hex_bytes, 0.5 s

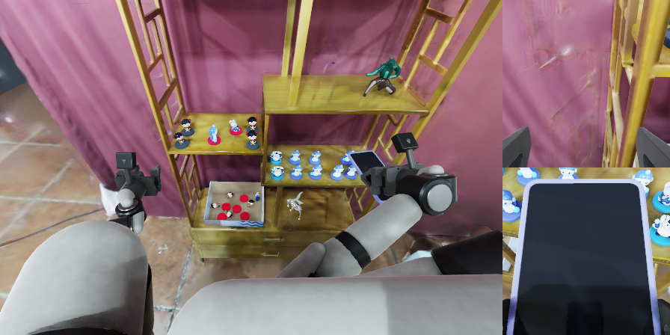R 353 443 427, -16 64 75, 98 2 20, 86. L -313 489 496, -1 17 99, 100 0 1, 63. Base. Camera 921, 1 70 72, 100 -1 0

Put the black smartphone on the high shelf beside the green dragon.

9E27C46CE80B87D7DD3847B68047EC8017E47F5491800800800
